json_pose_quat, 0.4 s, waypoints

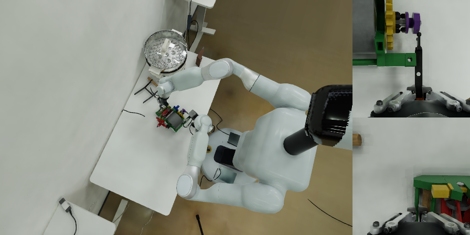R 638 -97 23, 10 25 -96, -92 40 1, 7. L 371 -98 40, 14 -22 -96, -42 -90 15, 12. Camera 390 213 1336, 9 -21 -97, -93 -37 0
{"right": {"position": [0.638, -0.097, 0.023], "rotation": [0.110, -0.542, 0.830, 0.079], "gripper": 0.007}, "left": {"position": [0.371, -0.098, 0.040], "rotation": [0.096, 0.970, -0.206, 0.092], "gripper": 0.012}}

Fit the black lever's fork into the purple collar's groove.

{"right": {"gripper": 0.000}, "left": {"position": [0.372, -0.096, 0.044], "rotation": [0.092, 0.970, -0.207, 0.093], "gripper": 0.000}}
